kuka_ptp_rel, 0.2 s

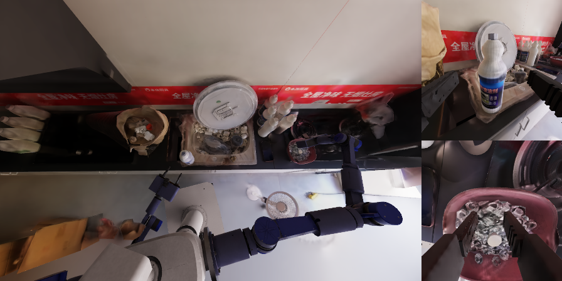R joints -14 -6 17 -62 106 70 -39, 383 -931 123, 20 0 -98, 5 -100 1, 28. L joints 83 103 -34 -109 32 26 -14, 390 -56 210, 74 -68 -5, -68 -74 1, 77. Base. Head -28 47. Camera 280 -252 1050, 28 -7 -96, -24 -97 0

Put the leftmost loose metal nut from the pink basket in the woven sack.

R: PTP_REL {A1 -0.09, A2 0.09, A3 -0.48, A4 0.02, A5 0.43, A6 -0.98, A7 0.15}
R: GRIP(27.7)
L: GRIP(78.1)
